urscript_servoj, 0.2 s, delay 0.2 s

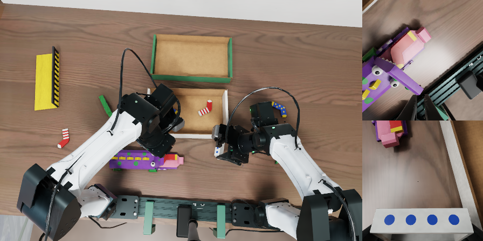R joints 13 80 39 -42 -37 -65, 202 -104 79, -1 61 -79, 98 -14 -12, 63. L joints -34 83 63 -72 18 2, 166 78 148, -19 -25 -95, -54 -78 31, 7. Camera 10 23 925, 31 1 -95, 6 -100 1
servoj([0.2248, 1.3881, 0.6888, -0.7313, -0.6416, -1.1380]) # right
rq_move(78) # right
servoj([-0.5965, 1.4567, 1.1033, -1.2528, 0.3164, 0.0382]) # left
rq_move(234) # left

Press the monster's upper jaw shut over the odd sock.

servoj([0.3096, 1.4660, 0.4164, -0.1763, -0.9383, -1.0924]) # right
rq_move(192) # right
servoj([-0.3505, 1.2679, 0.9109, -1.1991, 0.4856, -0.0324]) # left
rq_move(255) # left
